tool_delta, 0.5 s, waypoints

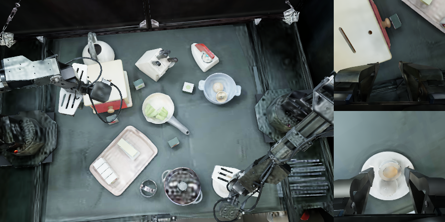R 213 880 7, 3 100 2, 92 -2 -39, 48. L -274 747 249, 0 100 -1, -17 -1 -99, 34. Camera 909, -1 96 27, 100 1 0

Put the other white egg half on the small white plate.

R497499489500500500502 L500500500500500500499
